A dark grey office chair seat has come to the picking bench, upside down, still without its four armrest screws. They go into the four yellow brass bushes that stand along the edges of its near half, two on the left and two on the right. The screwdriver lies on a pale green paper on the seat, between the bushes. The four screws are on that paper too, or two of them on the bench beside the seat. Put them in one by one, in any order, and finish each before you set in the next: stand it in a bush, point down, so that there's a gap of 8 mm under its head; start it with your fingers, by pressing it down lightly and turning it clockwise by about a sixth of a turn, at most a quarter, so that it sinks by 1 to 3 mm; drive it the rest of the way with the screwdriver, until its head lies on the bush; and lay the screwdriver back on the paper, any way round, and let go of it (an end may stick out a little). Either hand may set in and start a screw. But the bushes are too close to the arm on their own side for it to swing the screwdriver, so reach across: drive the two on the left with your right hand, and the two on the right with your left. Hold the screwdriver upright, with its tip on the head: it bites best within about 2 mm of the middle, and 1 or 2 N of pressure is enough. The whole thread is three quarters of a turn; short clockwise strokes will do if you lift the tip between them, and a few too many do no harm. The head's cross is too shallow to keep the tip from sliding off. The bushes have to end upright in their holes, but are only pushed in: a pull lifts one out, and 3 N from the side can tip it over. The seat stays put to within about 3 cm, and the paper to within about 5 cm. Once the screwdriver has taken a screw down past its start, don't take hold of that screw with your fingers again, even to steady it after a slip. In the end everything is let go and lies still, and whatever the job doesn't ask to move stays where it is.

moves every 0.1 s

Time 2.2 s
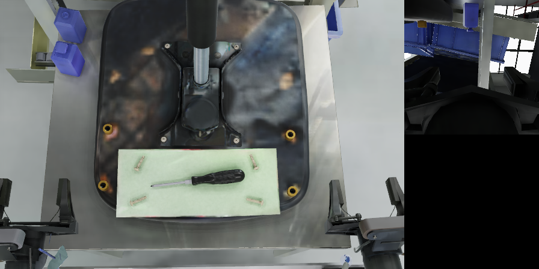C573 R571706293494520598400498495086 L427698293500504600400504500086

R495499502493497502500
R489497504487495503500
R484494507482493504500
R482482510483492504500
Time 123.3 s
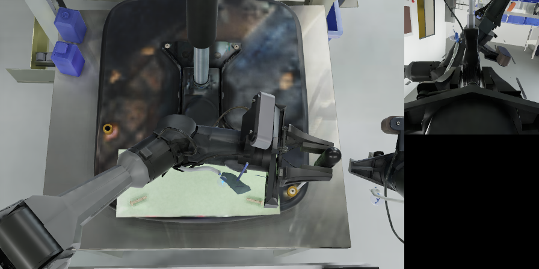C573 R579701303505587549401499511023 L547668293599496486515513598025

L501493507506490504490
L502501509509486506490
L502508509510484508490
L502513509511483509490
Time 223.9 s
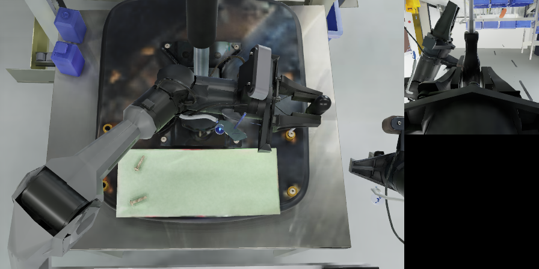C573 R579701303504587549401498511024 L546674317599504489511500599024

L500487511494495494490
L500489506496497495490
L500492503497499496490
L500495501
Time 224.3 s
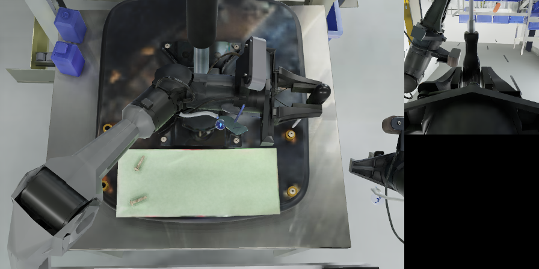C573 R579701303504587549401498511024 L546671320600499493507504600024

L500498500
hold
hold
hold
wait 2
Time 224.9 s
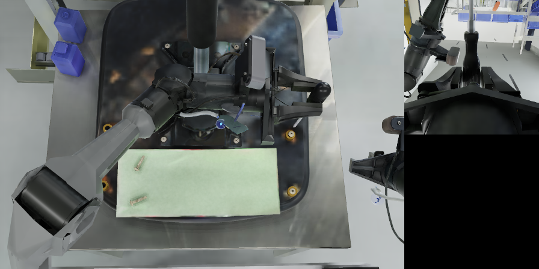C573 R579701303504587549401498511024 L546671320600498494506505600024

hold
hold
hold
hold
hold
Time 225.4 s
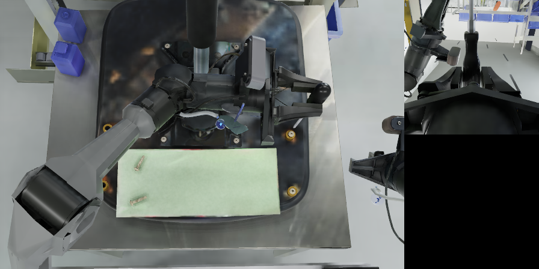C573 R579701303504587549401498511024 L546671320600498493507505600024

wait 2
L500500500501491500490
L500501501501483500490
L500502502501476501490
L501499502501474500490
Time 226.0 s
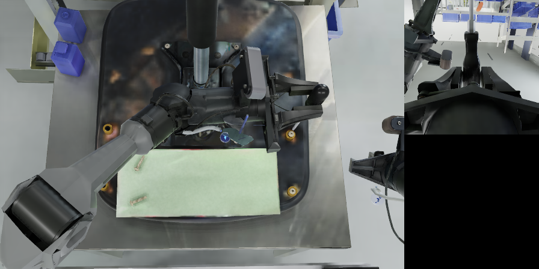C573 R579701303504587549401498511024 L546673320600499507494505600024

L500498502502474500490
L499498501502474500490
L498498500503475501490
L498497498504476501490
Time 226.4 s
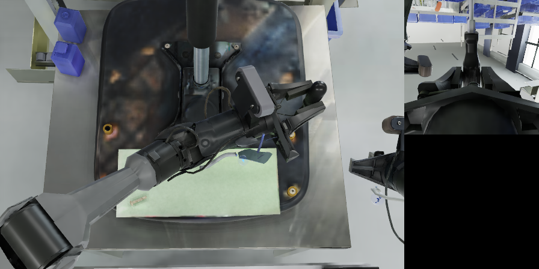C573 R579701303504587549401498511024 L546675323591501541459506591023

L498495496505477501490
L499493495506477500490
L499491494507477500490
L499489494508477501490
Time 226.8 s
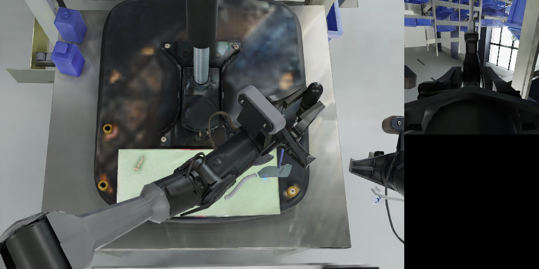C573 R579701303504587549401498511024 L544677323576504565435506576023

L499490494508477501490
L500490496509477502490
L501486498511484502490
L502484498512492502490
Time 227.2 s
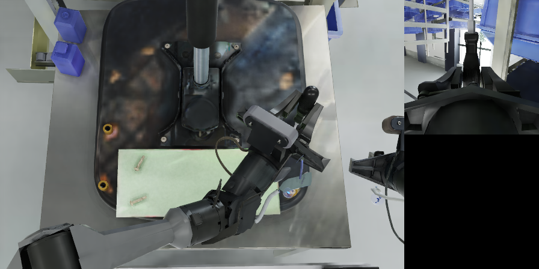C573 R579701303504587549401498511024 L543679323558507582418507557023

L504482496512499502490
L507481494513503502490
L509481493513504502490
L510482492513505502490
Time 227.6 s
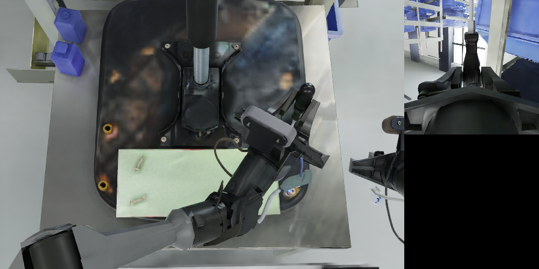C573 R579701303504587549401498511024 L542678324555505583416507554023

L510483492512505502490
L509486493510505503490
L507490494507504502490
L505493496505503502490
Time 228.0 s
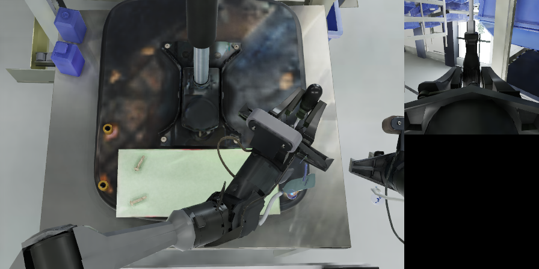C573 R579701303504587549401498511024 L544675322558500582418501558023

L503496498503502501490
L501498499
hold
hold
